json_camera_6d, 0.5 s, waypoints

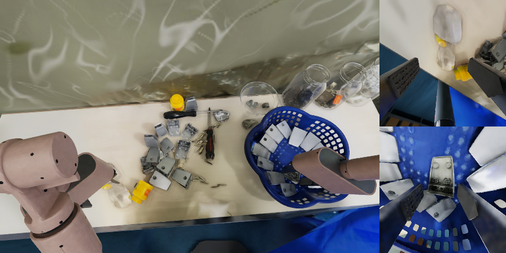R 330 155 625, -17 30 94, 84 54 -2, 60. L -241 176 543, 1 37 93, 74 -63 24, 82. Camera 667, -1 -40 -91
{"right": {"position": [0.330, 0.155, 0.625], "rotation": [0.514, -0.786, 0.342, 0.841, 0.540, -0.024], "gripper": 0.060}, "left": {"position": [-0.241, 0.176, 0.543], "rotation": [-0.672, -0.683, 0.285, 0.740, -0.628, 0.241], "gripper": 0.082}}

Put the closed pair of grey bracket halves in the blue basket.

{"right": {"position": [0.331, 0.148, 0.607], "rotation": [0.514, -0.786, 0.342, 0.841, 0.540, -0.024], "gripper": 0.066}, "left": {"position": [-0.241, 0.176, 0.543], "rotation": [-0.672, -0.683, 0.287, 0.740, -0.628, 0.240], "gripper": 0.082}}
